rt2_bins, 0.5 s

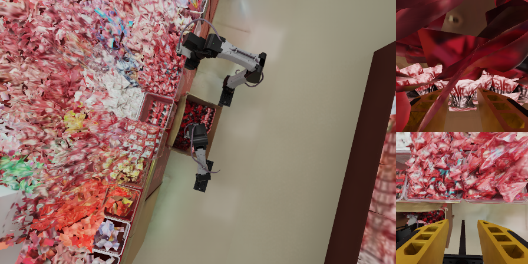R 276 -302 260, 49 2 -87, 3 -100 0, 40. L 107 66 -216, -1 0 -100, 1 -100 -1, 37. Camera 95 114 1182, 2 -7 -100, -96 -29 0

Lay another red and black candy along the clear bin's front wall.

0 128 128 128 128 128 128 148 128 128 128 128 128 128 180
